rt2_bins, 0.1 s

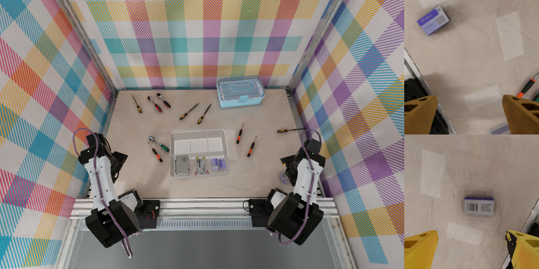R 140 -395 87, 15 -9 -98, -96 -25 -13, 73. L 145 383 131, 16 8 -98, 94 -32 13, 70. Camera -162 6 950, 51 0 -86, 0 -100 -1

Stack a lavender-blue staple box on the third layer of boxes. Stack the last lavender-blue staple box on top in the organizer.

0 128 128 128 128 128 128 53 126 146 125 127 126 154 59
